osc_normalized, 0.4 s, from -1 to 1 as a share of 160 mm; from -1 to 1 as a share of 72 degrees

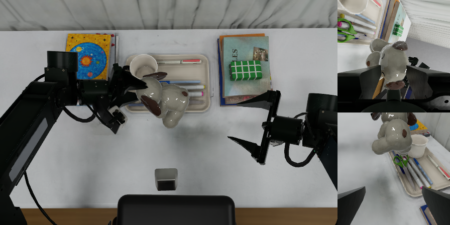R 319 -142 161, 26 85 -46, 96 -28 1, 83. L 381 87 190, 17 -89 -42, 29 -36 89, 43. Camera 156 9 843, 26 2 -97, 2 -100 -1

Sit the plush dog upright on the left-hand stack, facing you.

[-0.108, -0.390, -0.058, -0.276, -0.024, -0.319, -1.00, 0.205, 0.333, 0.128, 0.274, 0.256, 0.253, 1.00]
